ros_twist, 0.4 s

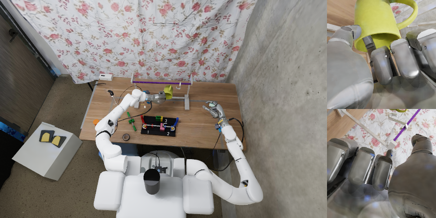R 488 -317 348, 42 86 -28, -82 49 30, 43, tips -65 -135 237, -61 -188 238, -29 -143 139, -8 -144 135, 11 -149 126. L 670 3 202, 91 -24 -33, -24 -97 3, 2, tips -57 160 215, -57 171 217, -33 154 124, -12 156 120, 8 162 113. Camera -193 -43 1420, 51 2 -86, 5 -100 0

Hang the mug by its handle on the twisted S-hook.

right_twist: {linear: {x: 0.000, y: 0.000, z: 0.000}, angular: {x: 0.00, y: 0.00, z: 0.00}}
right_gripper: {position: 0.045}
right_thumb: {thumb_x: 0.000, thumb_y: 0.000, thumb_z: 0.000}
right_index: {index_x: 0.000, index_y: 0.000, index_z: 0.000}
right_middle: {middle_x: 0.000, middle_y: 0.000, middle_z: 0.000}
right_ring: {ring_x: 0.000, ring_y: 0.000, ring_z: 0.000}
right_little: {little_x: 0.000, little_y: 0.000, little_z: 0.000}
left_twist: {linear: {x: 0.014, y: -0.028, z: 0.006}, angular: {x: 0.01, y: -0.01, z: -0.02}}
left_gripper: {position: 0.000}
left_thumb: {thumb_x: 0.000, thumb_y: 0.000, thumb_z: 0.000}
left_index: {index_x: 0.000, index_y: 0.000, index_z: 0.000}
left_middle: {middle_x: 0.000, middle_y: 0.000, middle_z: 0.000}
left_ring: {ring_x: 0.000, ring_y: 0.000, ring_z: 0.000}
left_little: {little_x: 0.000, little_y: 0.000, little_z: 0.000}
